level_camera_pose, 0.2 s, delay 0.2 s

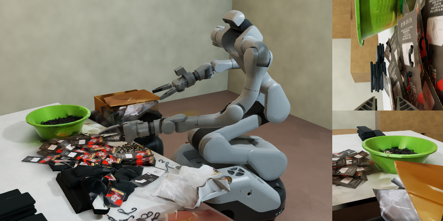R -49 672 2113, -88 35 -33, -36 -1 93, 119. L -322 772 1747, -99 13 -10, 13 99 1, 20. Camera 842, 0 34 94, 100 0 0
R488668778412535467464499593119 L419693687401513490513599501020

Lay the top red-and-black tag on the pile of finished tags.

L420693687401513490513599501022
